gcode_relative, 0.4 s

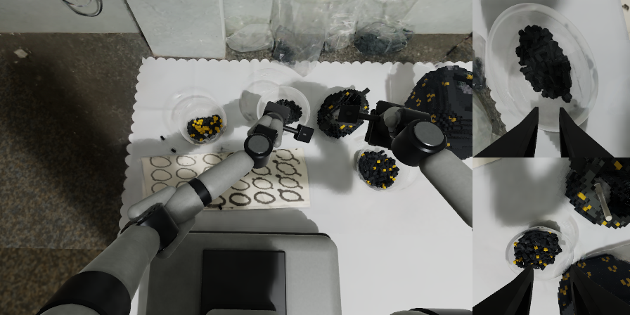R 447 -307 233, 9 -3 -100, 97 -23 10, 33. L 530 -82 107, 45 -20 -87, -82 28 -49, 19. Camera 198 9 939, 25 3 -97, 4 -100 -2

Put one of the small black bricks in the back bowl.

T1 G91 G1 X0.0 Y0.0 Z0.0 A0.0 B0.0 C0.0 S34.2
T2 G91 G1 X-23.3 Y96.7 Z1.1 A5.3 B5.9 C-4.9 S19.8
